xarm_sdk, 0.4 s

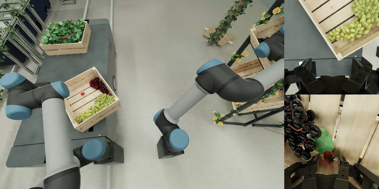R 464 -954 345, 17 -41 -89, -98 -12 -13, 38. L 243 466 319, -1 -2 -100, -2 -100 2, 85. Camera -117 -38 1027, 48 -3 -87, -10 -99 -2
right.set_servo_cartesian([463.7, -953.6, 344.5, -171.6, -25.3, -86.5])
right.set_gripper_position(381)
left.set_servo_cartesian([242.7, 465.7, 318.7, 178.8, 0.3, -0.9])
left.set_gripper_position(849)

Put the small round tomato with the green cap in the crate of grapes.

right.set_servo_cartesian([466.2, -960.5, 332.5, -171.6, -25.5, -86.4])
left.set_servo_cartesian([242.8, 465.6, 318.9, 178.8, 0.2, -0.9])
